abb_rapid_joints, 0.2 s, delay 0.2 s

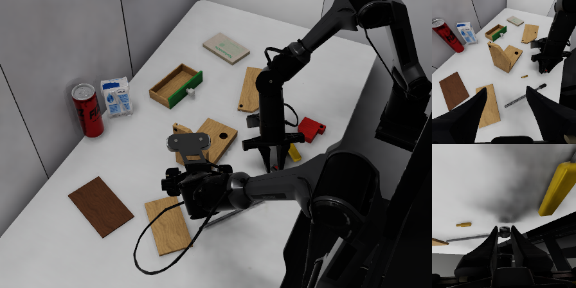R joints 39 118 -66 36 48 65, 216 -2 28, -28 37 -88, -79 -61 -1, 20. L joints 4 85 -44 -61 47 105, 313 184 161, 37 -61 -70, -85 -52 1, 74. Camera -14 731 1023, 30 -57 -77, -89 -46 0
T_ROB_R: MoveAbsJ [39.4,117.7,-65.7,35.8,47.6,65.2], vmax, fine, tool0;
T_ROB_R: g_MoveTo 19.9;
T_ROB_L: MoveAbsJ [4.1,84.7,-43.8,-61.2,46.6,104.6], vmax, fine, tool0;
T_ROB_L: g_MoveTo 74.4;

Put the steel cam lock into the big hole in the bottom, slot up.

T_ROB_R: MoveAbsJ [32.0,119.8,-59.3,57.5,48.5,46.3], vmax, fine, tool0;
T_ROB_R: g_MoveTo 13.6;
T_ROB_L: g_MoveTo 74.9;
